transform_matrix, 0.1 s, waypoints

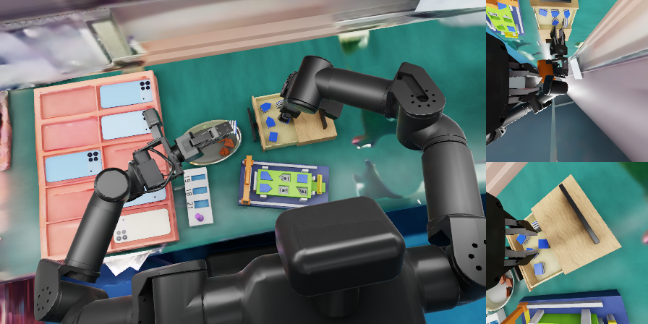R 496 -72 67, 8 15 -98, -88 47 0, 33. L 378 118 308, 32 -95 7, -16 2 99, 25. Camera 65 122 1175, 25 -4 -97, -14 -99 0
right matrix: -0.461 -0.883 0.082 0.496 -0.870 0.469 0.152 -0.072 -0.173 -0.001 -0.985 0.067; gripper: 0.033
left matrix: 0.935 -0.162 0.317 0.378 0.324 0.020 -0.946 0.118 0.147 0.987 0.071 0.308; gripper: 0.025

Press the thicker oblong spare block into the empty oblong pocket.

right matrix: -0.455 -0.887 0.080 0.495 -0.874 0.462 0.153 -0.071 -0.173 -0.001 -0.985 0.053; gripper: 0.034
left matrix: 0.935 -0.159 0.316 0.377 0.322 0.015 -0.947 0.117 0.146 0.987 0.066 0.308; gripper: 0.012
